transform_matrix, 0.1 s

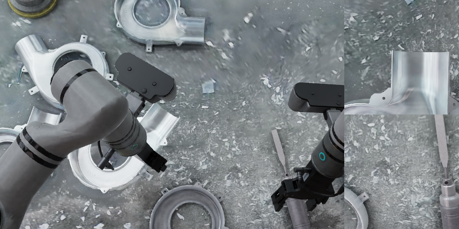R 180 -180 95, -30 24 -92, -18 -96 -20, 57. L 308 56 109, -7 -18 -98, -74 -65 17, 5. Camera 124 55 948, 29 -6 -95, -22 -98 0
right matrix: 0.938 -0.177 -0.297 0.180 -0.105 -0.965 0.242 -0.180 -0.329 -0.195 -0.924 0.095; gripper: 0.057
left matrix: 0.672 -0.737 -0.075 0.308 -0.736 -0.653 -0.177 0.056 0.081 0.174 -0.981 0.109; gripper: 0.005

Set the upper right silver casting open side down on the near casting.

right matrix: 0.847 -0.388 -0.365 0.197 -0.179 -0.852 0.491 -0.156 -0.501 -0.351 -0.791 0.123; gripper: 0.058
left matrix: 0.749 -0.648 -0.139 0.312 -0.649 -0.674 -0.352 0.057 0.134 0.354 -0.926 0.136; gripper: 0.000
